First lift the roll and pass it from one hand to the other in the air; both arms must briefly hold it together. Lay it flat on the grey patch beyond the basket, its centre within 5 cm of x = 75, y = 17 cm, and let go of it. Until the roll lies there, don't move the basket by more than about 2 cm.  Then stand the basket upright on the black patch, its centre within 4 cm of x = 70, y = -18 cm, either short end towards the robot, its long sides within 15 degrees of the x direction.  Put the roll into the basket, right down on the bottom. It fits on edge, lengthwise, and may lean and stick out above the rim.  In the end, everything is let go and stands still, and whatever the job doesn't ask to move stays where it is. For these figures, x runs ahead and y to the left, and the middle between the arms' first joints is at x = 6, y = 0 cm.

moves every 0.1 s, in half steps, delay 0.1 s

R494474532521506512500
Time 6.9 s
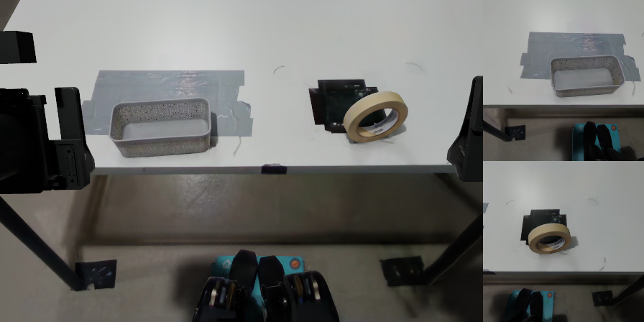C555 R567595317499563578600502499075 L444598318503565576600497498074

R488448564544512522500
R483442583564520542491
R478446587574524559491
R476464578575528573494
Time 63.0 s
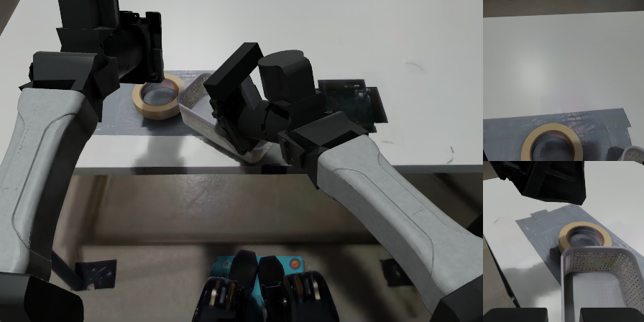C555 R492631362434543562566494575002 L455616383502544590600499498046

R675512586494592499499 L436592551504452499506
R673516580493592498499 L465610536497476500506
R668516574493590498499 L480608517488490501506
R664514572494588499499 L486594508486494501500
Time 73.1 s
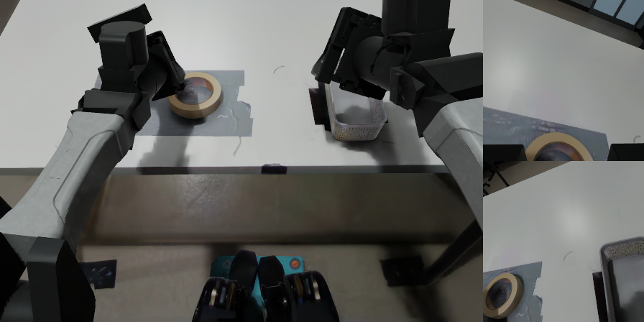C555 R532609367476549584590543501057 L472630391517534592592461498017

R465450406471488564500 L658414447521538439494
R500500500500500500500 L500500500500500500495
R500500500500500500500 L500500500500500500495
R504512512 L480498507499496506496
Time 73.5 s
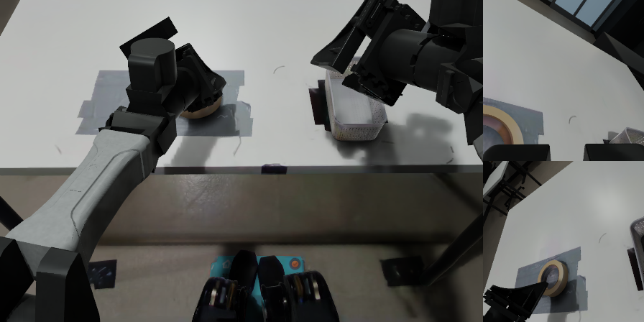C555 R530598357462545581578563502063 L489629385534528590582444486005

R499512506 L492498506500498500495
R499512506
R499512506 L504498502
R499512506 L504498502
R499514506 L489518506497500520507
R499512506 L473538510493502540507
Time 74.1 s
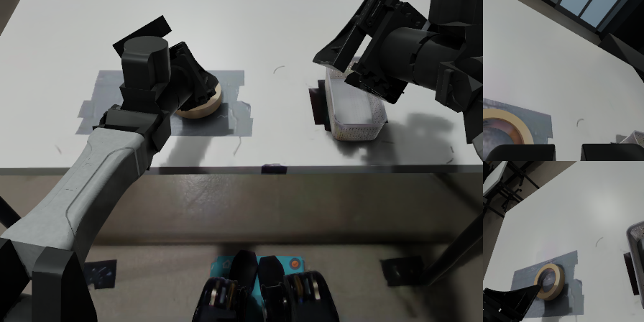C555 R530598357463545581579562502063 L486629385532529590583446487000

R499512506 L454552529489504566510
R499512506 L441564544487506582506
R499512506 L438566551488504584508
R498510504 L438568547487504580500
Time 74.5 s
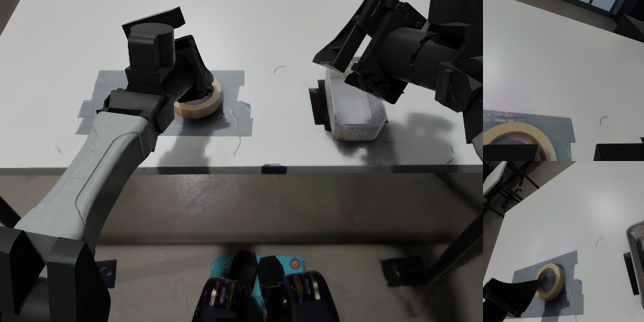C555 R530598358463545581579562502063 L482632391526537589594468486010

R500508503 L450564543490502563500
L463556540494502549500
L478546531500500530500
L492536529505500514500
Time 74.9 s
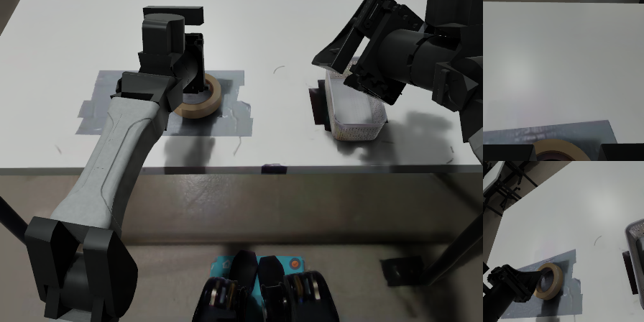C555 R530599358463546581579562501063 L477639400516543589599495485013

L496540518503500508500
L498546514502500503500
L496552508498500504500
L497540502496500505500
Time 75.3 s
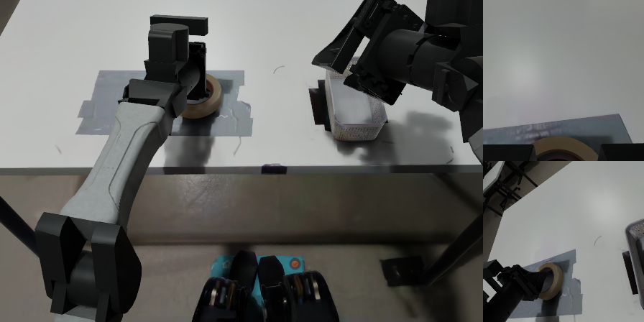C555 R530599358463546581579562501063 L476646401515546588599498484013

L496506501501500504500
L495498496501500504500
L493500480495500504500
L490498463491500504500
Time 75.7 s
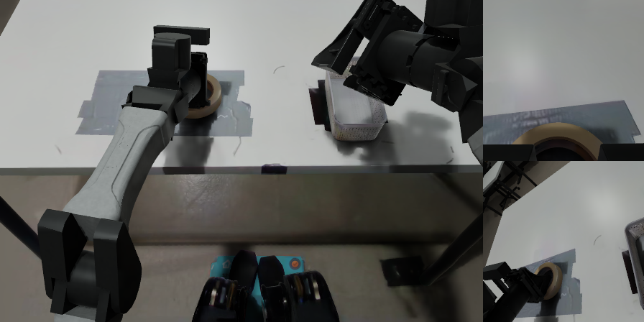C555 R530600358463546581579562501063 L476650400514548587599499485013

L489500446485500506500
L487502437482500506500
L486502435480500507500
L485502431479500506500
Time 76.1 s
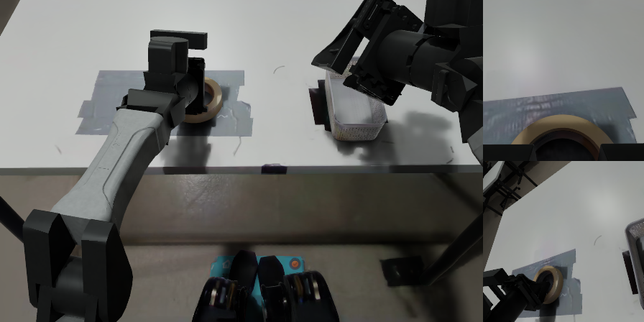C555 R530600358463546581579562501063 L474650394514552584599499485013

L485502431478500507500
L486504428478500507500
L486502428478500507500
L486502428476500505500
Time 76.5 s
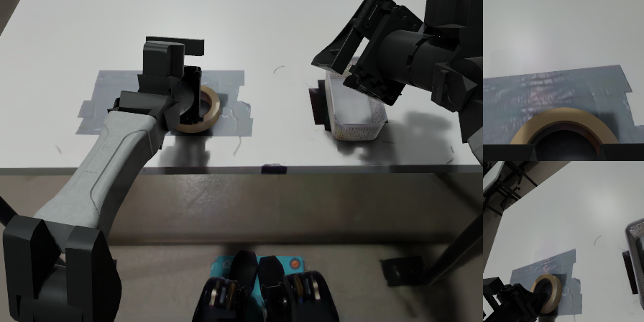C555 R530600358463546581579562501063 L472650385513559580599499485013

L487502432479500506500
L489504436479500506500
L490502447484500505500
L492500459488500504500
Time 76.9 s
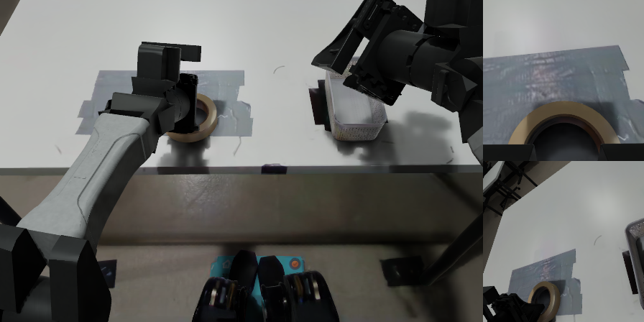C555 R530600358463546581579562501063 L471649378512564576599499485013

L493500470490500503500
L495502476492500503500
L496490481494500502500
L497476480497500502500
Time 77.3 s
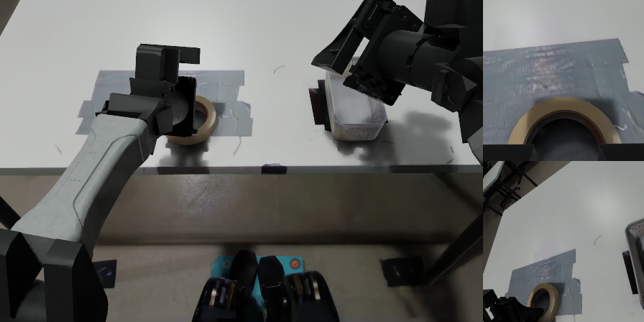C555 R530600358463546581579562501063 L471649377512565575599500485013

L492456479498496501500
L489438478500492500500
L466430468491474502500
L447424460485458504500
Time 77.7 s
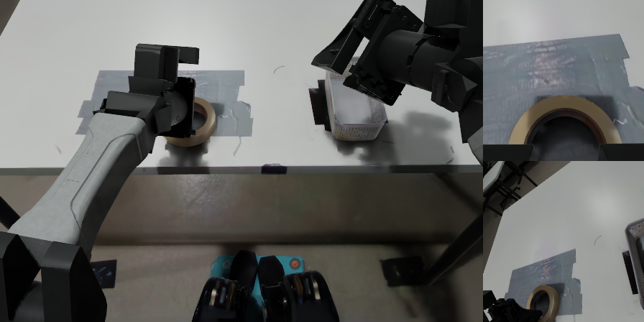C555 R530600358463546581579562501063 L470648375510568573599500487013

L440426463484452502521
L441448464482452503521
L454484479482464503531
L466512491484476502517
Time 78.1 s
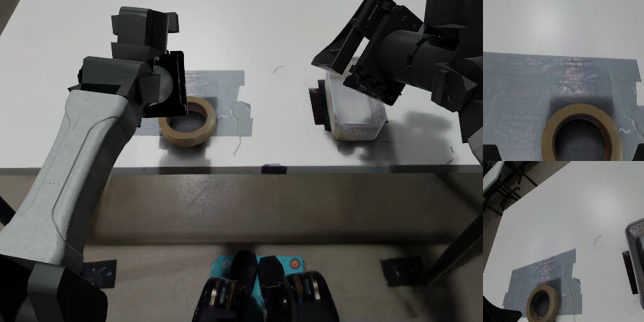C555 R530600358463546581579562501063 L464632372497568574600499506040

L478530491485486504511
L486526491488492501500
L491512494494496502500
L493506500
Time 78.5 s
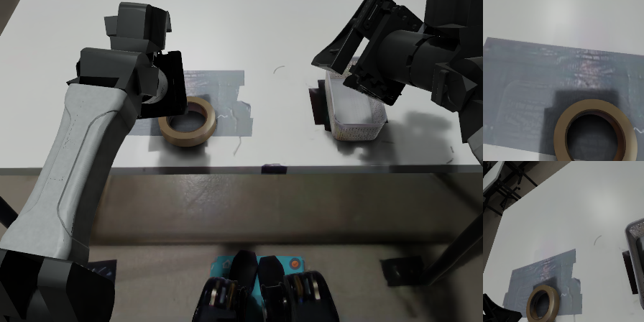C555 R530600358463546581579562501063 L462634371492572569599500512054

L492504503
L492504503
L494502505
L495502504
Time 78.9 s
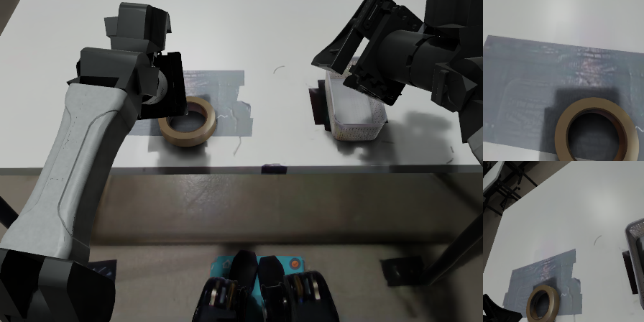C555 R530600358463546581579562501063 L461634370491573568599501513054

L497500502
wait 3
L502500523509500498500
L504500545518500497500
L503520560519500498500
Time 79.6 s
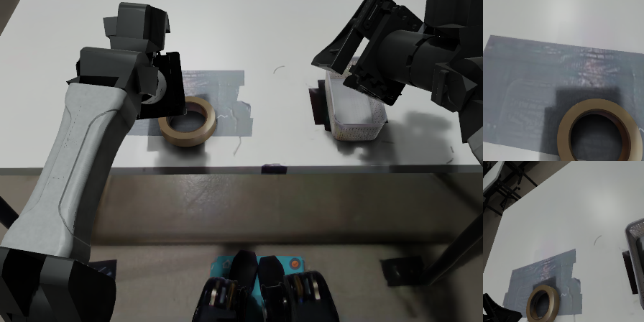C555 R530600358463546581579562501063 L461634371490572569599501513054

L501544567517500500500
L498566554508500501500
L497574540501502502500
L499560528498502501500
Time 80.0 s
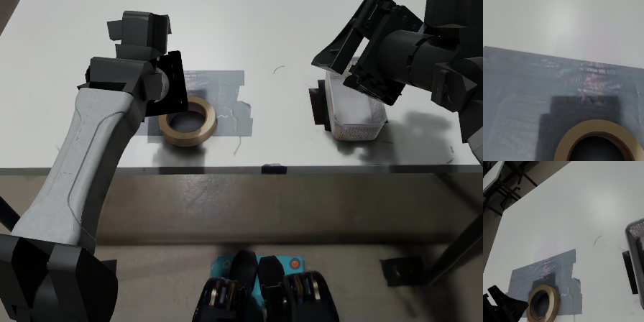C555 R530600358463546581579562501063 L461641378490569572599499515054

L498544524
L500532520501504502495
L502526519503504500495
L502524513501504502492
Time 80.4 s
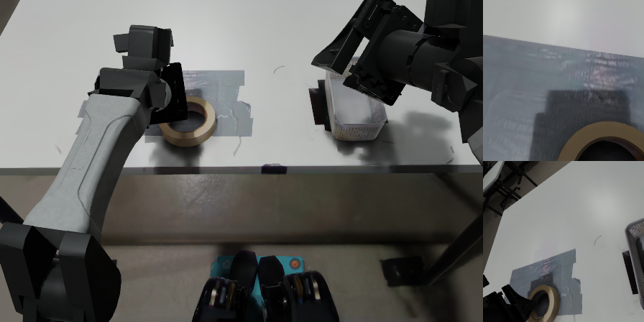C555 R530600358463546581579562501063 L460648380489570570599500515049

L503522510501504502495
L503516508501504502495
L502514506
L502512506
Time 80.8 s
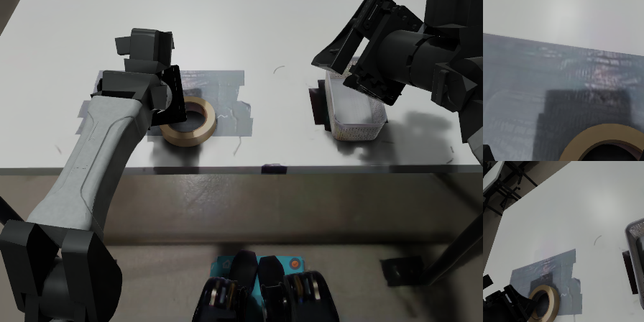C555 R530600358463546581579562501063 L460650381489570570599500515042

L502512506
L502512506500504500495
L504512505500504500495
L502512503498504501492
L504510502498504501492
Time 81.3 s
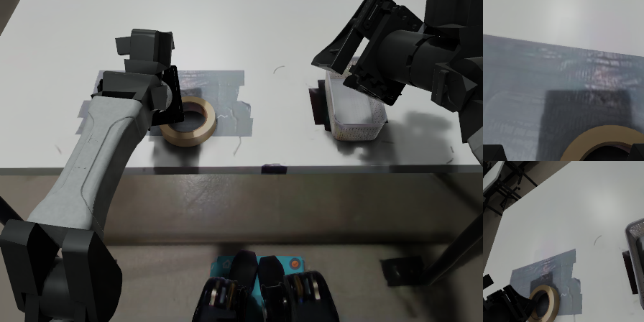C555 R530600358463546581579562501063 L459650382489570571599501515036

L504506502500502500492
L503500500500502500492
L503498500502500499492
L502496499500500500492
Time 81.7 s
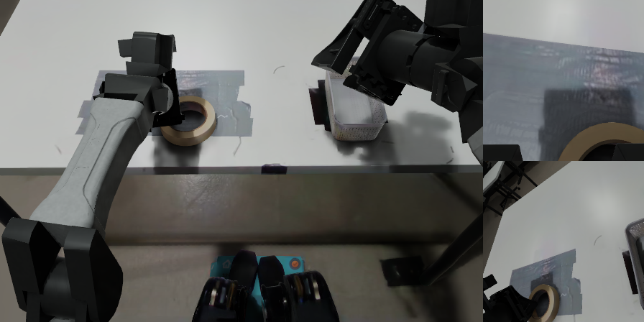C555 R530600358463546581579562501063 L460652382490570570599501514020

L502496499500500500492
L502496499500500500495
L502496499500500500495
L502496499500500500506
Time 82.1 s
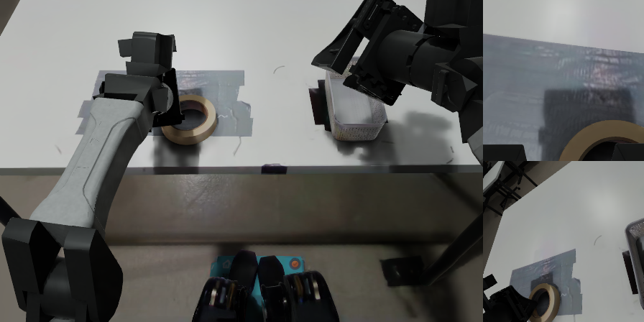C555 R530600358463546581579562501063 L460652382490570570599501514020

L502496499
L502496499
L500496497
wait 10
L499490498502500499490
L499482498504500499490
L502460496508500497490
L502438493512500496490
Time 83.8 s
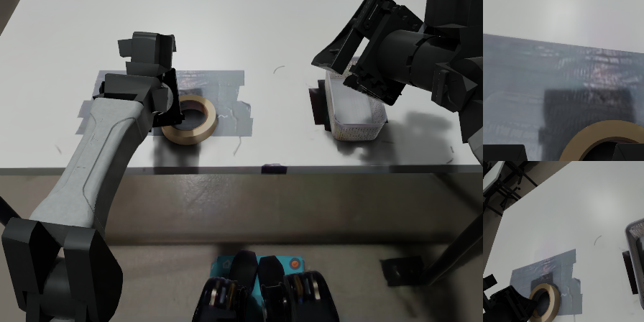C555 R530599358463546581579562501063 L460652382490570570599501514019

L514406495517504490490
L525376496527506482490
R496500495498498504500 L563362500531514464490
R492500489493498508500 L597360502533522448490
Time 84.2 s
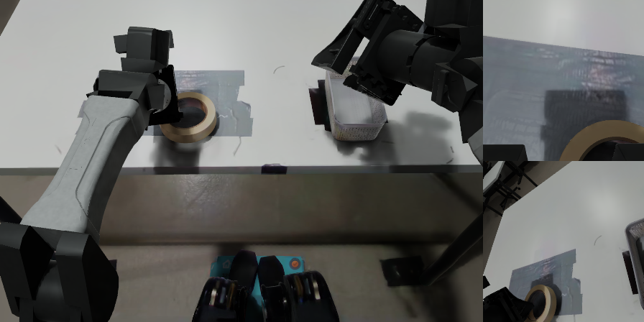C555 R530599358463546581579562501063 L460646380492569572599498513019

R490498480490496513500 L621378504529530436490
R490498473486496518500 L636398505527536430490
R490500470486496518500 L647412502524538429490
R496502471485498516500 L650416497524540429490
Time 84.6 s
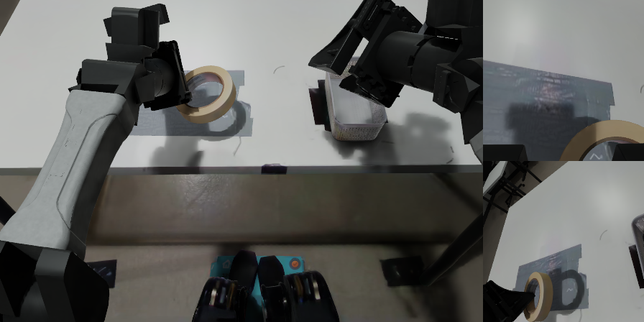C555 R528599356459545579576566502063 L473633380517561577596472501019

R500506480488500511500 L648410494525540431490
R502508486490502507500 L643400490525540431490
R504510492491502504500 L623402490523534440490
R504508495492502503500 L603408487519528448490
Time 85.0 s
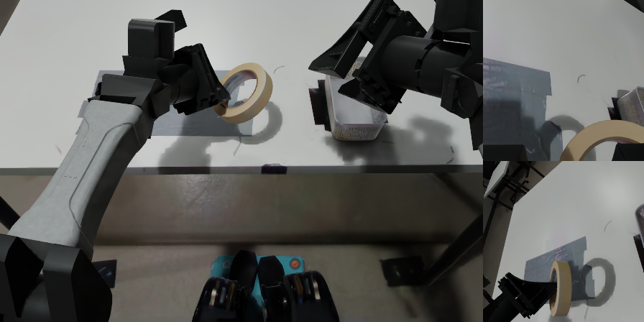C555 R528598353456546577572569500063 L492633378545551573583445487019

R503506498494502502500 L575432486514520465490
R503506498494502502500 L551456484508514477490
R503506498 L532462489506508485490
R504506499 L521458494509506488490
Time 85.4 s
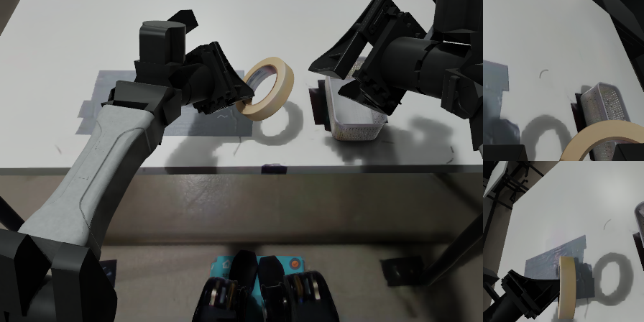C555 R528598353456546577572569500063 L501630376557544569573434481019

R504504499 L516452498512504489490
L516452498513504490490
L516452498513504490490
L514450499514504492490
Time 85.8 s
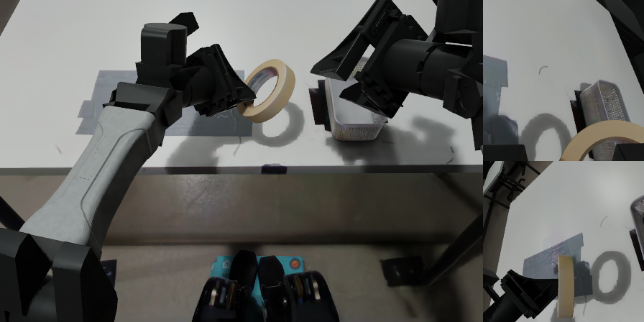C555 R528599352456548576572570497063 L502631376558544568572433482019

R498498504 L514452499514504492490
R498500504 L512458499511504494490
R498502504 L509474498508502497490
R498504504 L503492500
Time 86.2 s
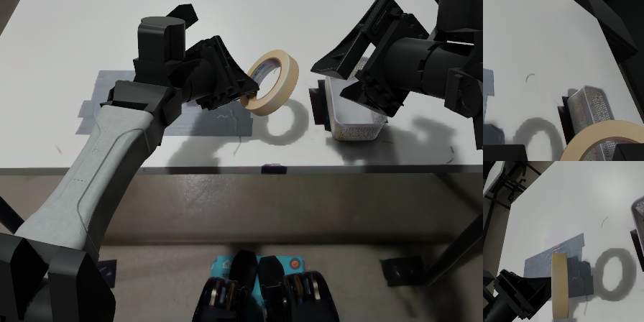C555 R528598352456547576571570497063 L503625376561538570569432477019

R498504504 L500504503
R500504503 L497510502
R500504503 L497510502
R500506503 L497510502
R500504503 L497510502
R500504503 L497508502
R500504503 L497508502
R500504503 L497508502
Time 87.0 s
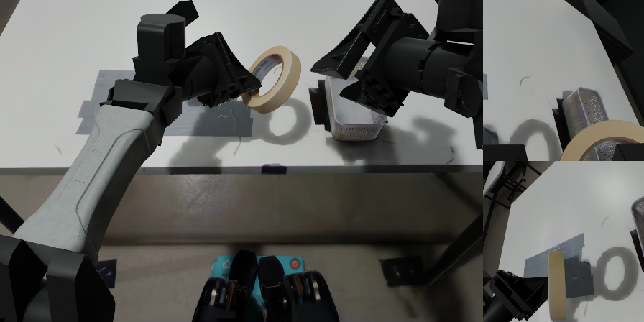C555 R528598352456548576571570497063 L504624376561537570569432476019

L497508502
L498508501
L497508502
L497506502
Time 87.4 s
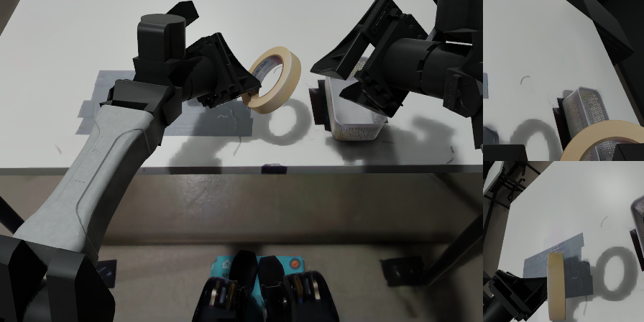C555 R528599353456548576571570497063 L504624376561537570569432476019

L497506502
L497504502
L498504504
R490502517504500499500 L500504503
R480504533510500500500 L500504503
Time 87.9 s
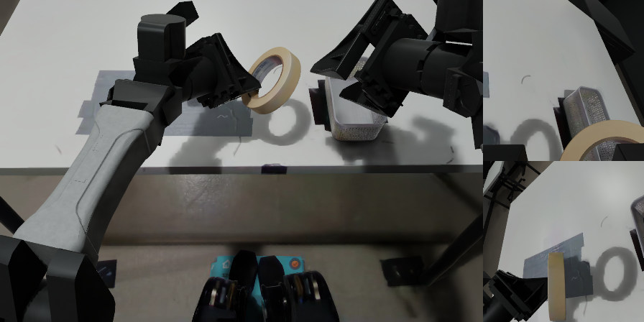C555 R528599353456548576571570497063 L504624376561537570569432476019

R461518554509500498500 L500506503
R445528566510498497500 L501508502
R441534562506498498500 L501506502
R448534551503500498500 L500506500
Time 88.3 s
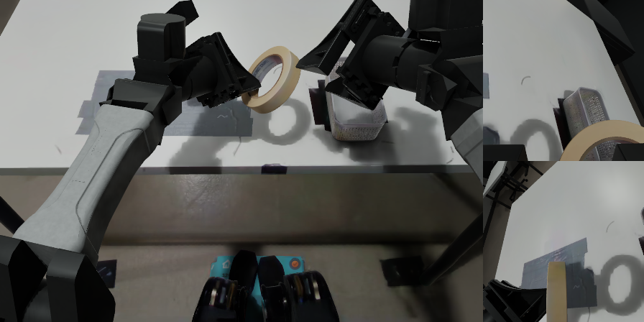C555 R523604360455546576572569500063 L504624376561537570569432476019

R466522541 L500504500
R475510536504504499500
R482500526
R487498520503502500500
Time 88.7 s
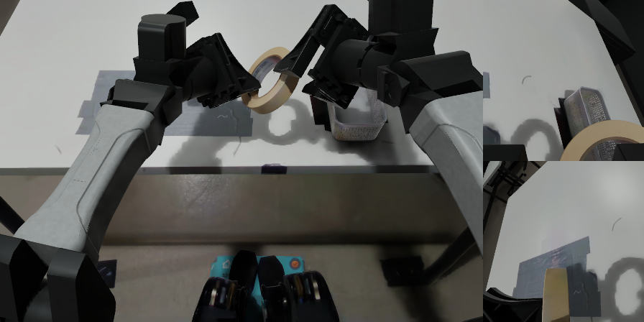C555 R516610367455547576573569500063 L504624376561538570569432477019

R490498510
R494496505
R496498501500502500460
R494498499500502500460
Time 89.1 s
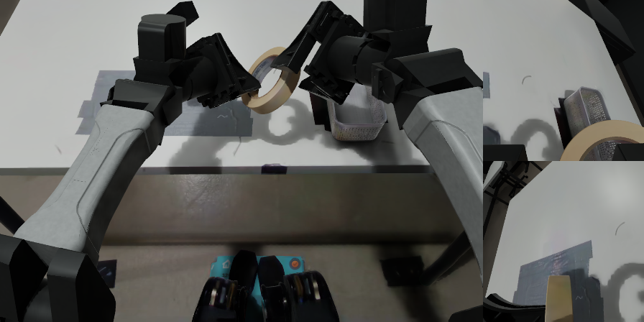C555 R516610369455547576573569501056 L504624376561538570569432477019

R496498501500502500460
R496500501500502500473
R500502500499502498480
R500502500499502498480
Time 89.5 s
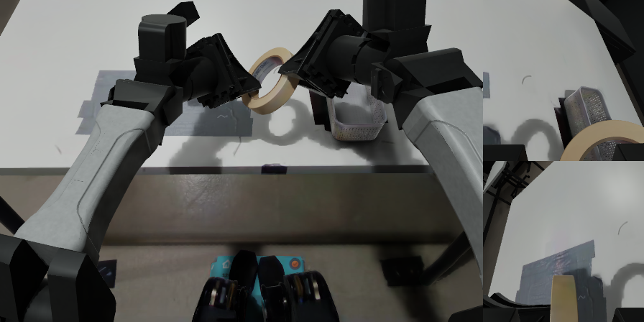C555 R515610368454546576572569502021 L504624376561538570570432476019

R500502500499502498480
hold
hold
hold
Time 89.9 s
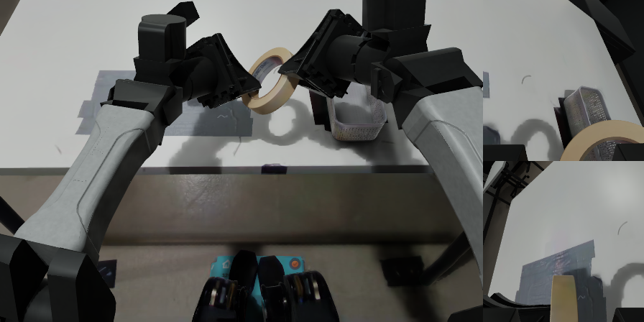C555 R515609368454546576572569501021 L504624376561538570569432476019

hold
hold
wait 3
L498498501500500500529
L500498500500500500529
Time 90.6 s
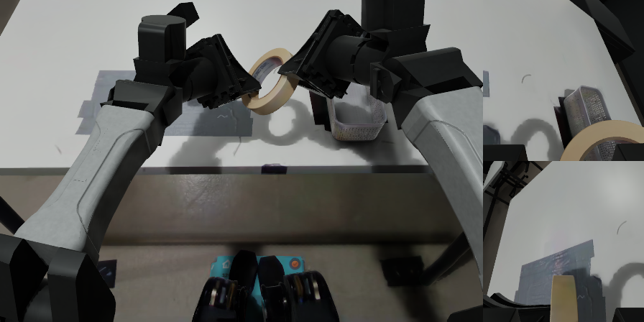C555 R515610368455547576573569501021 L504625376561538570569432476023

L500500500500500500524
R499492498
R498484497504496502490
R498484497505496504490
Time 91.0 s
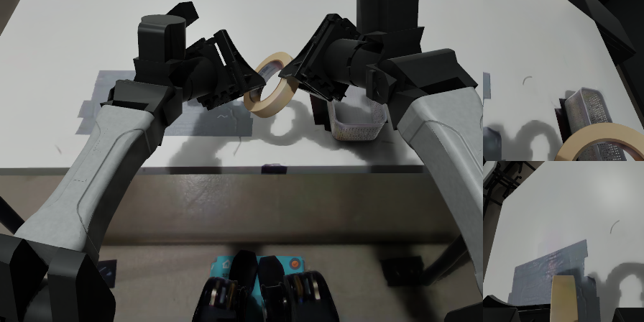C555 R516612369457549576574567498021 L504624376560537570569432477048

R498484497505496504490
R498484497 L492494493497504500500
R498486497 L483490488496506501500
R499486498 L464470479497506500500
R499488498 L447450470497508500500
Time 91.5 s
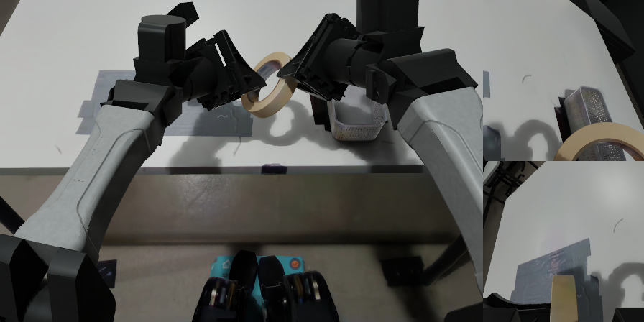C555 R515611369456548576573568500021 L504625375561538569569432477048

R521496502505502486490 L419430449502506499500
R541502504508504471490 L402408426506506501500
R579500518516508448490 L405404414507506500500
R614496529521512432490 L415414414507506500500
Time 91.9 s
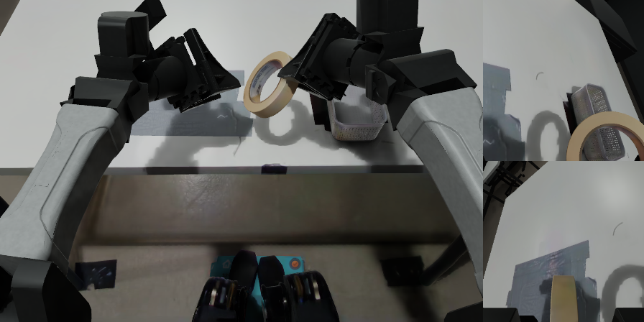C555 R516612369457548576577564502021 L491619370561539569569431479048

R642482546530518420490 L442448433503506500500
R657490559532522413490 L461482452497504502500
R655502563529524413490 L484504469494504502500
R648500567529526416490 L495512476493504500500
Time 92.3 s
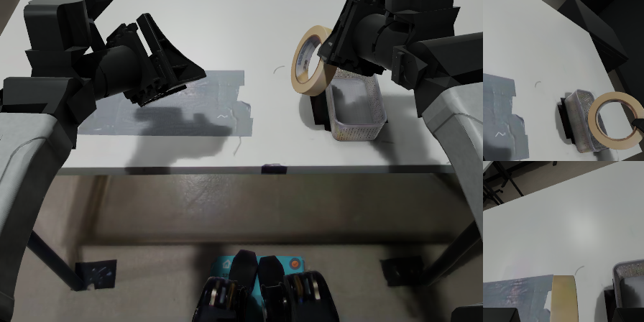C555 R536604375481543588595530505021 L480608363560535572569431476048

R617526559521520432490 L499506478494504502500
R592558553510516447490 L498494481
R555602534490510467490 L498490481
R529608518482508483490 L498488484
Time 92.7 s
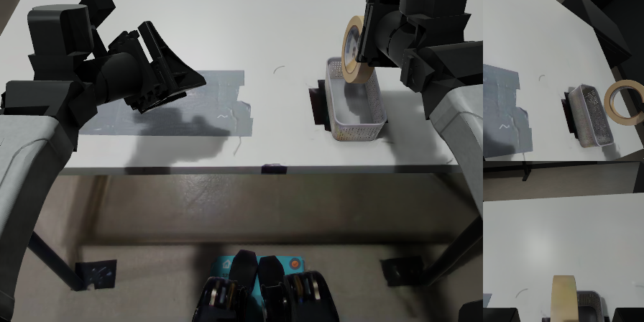C555 R550611382498540591600504501021 L480611362560538570569431478048

R510592517487506492490 L499486486
R504594519488504494490 L499484488
R504592515486504495490 L498486494
R506584511488504494490 L499492498
